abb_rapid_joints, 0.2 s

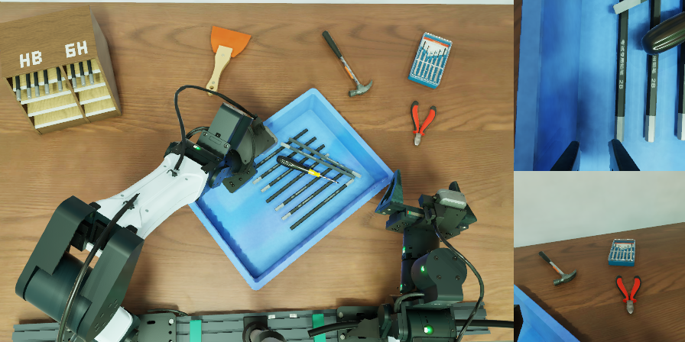R joints -2 0 0 -6 10 7, 236 -293 178, 97 -20 -12, -21 -97 -10, 99. L joints -35 100 57 -20 6 20, 324 21 57, 32 -31 -90, -80 -59 -8, 18. Camera 30 30 885, 32 -4 -95, -3 -100 3
T_ROB_R: MoveAbsJ [-1.7,0.1,0.5,-5.8,9.7,6.7], vmax, fine, tool0;
T_ROB_R: g_MoveTo 99.4;
T_ROB_L: MoveAbsJ [-34.7,100.1,57.2,-19.8,5.7,20.5], vmax, fine, tool0;
T_ROB_L: g_MoveTo 18.0;

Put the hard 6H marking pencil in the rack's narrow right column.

T_ROB_L: MoveAbsJ [-35.8,100.8,55.1,-16.9,4.8,20.0], vmax, fine, tool0;
T_ROB_L: g_MoveTo 17.2;
